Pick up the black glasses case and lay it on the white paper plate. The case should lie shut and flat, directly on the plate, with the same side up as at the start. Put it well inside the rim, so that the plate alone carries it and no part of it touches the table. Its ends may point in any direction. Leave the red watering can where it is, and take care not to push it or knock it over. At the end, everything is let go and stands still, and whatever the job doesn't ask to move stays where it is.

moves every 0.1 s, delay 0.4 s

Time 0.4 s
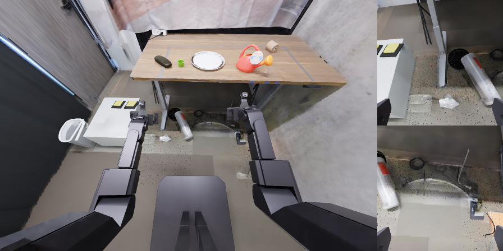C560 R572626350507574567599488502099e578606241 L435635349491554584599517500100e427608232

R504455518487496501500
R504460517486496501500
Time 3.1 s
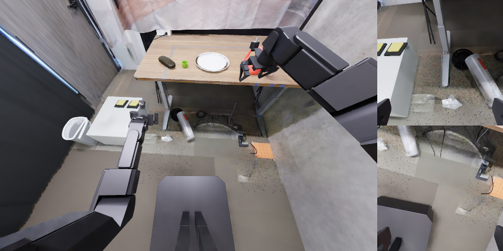C560 R572584368496598519597500523099e616545291 L435633351488554583599517504100e431606233

B521503517
B520503517
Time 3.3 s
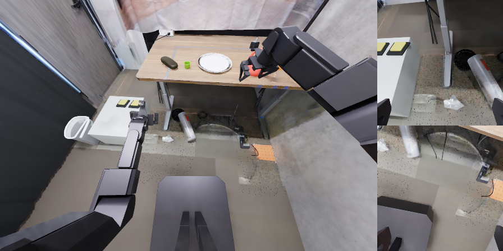C560 R575585368496598519597500523099e617545291 L437633352489554583599517503100e433607235

B520502517
B520502517
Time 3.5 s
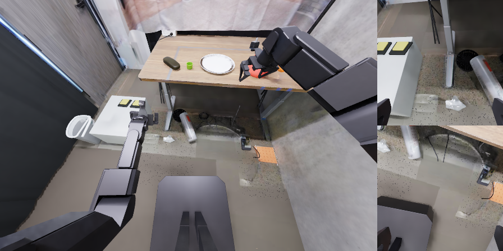C560 R577585364496598519597500522099e619545287 L439633348489554583599517503100e434607230

B521502517
B521502517
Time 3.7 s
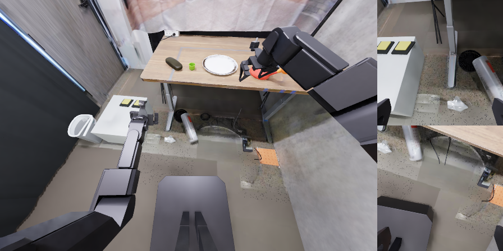C560 R569585363496598519597500523099e612545286 L431634347489554583599517503100e427607229

B521502517
B521502517
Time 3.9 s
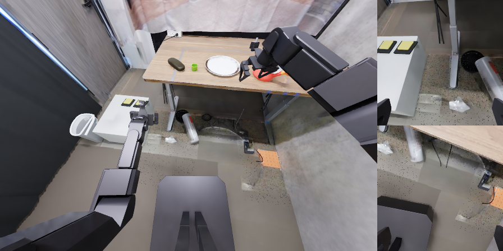C560 R573582367496598519597500523099e616542290 L435631350488554583599517503100e431604232

B521502517
B521502517
